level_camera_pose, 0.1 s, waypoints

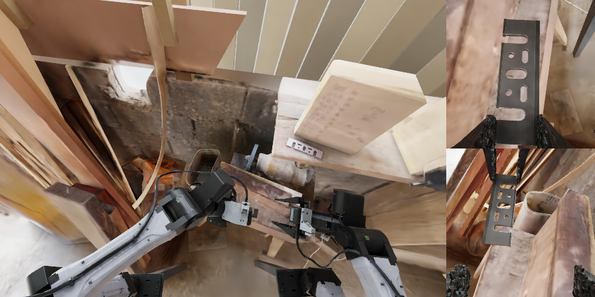R 178 578 104, -86 41 31, 18 -32 93, 68. L 41 596 117, 55 83 10, -20 25 -95, 29. Camera 785, 1 87 50, 100 -1 0
R545644276414541531518468593068 L510649279555583510480525405029

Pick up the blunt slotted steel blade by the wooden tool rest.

R544644275413539531519469593068 L512644281560579514481531407000
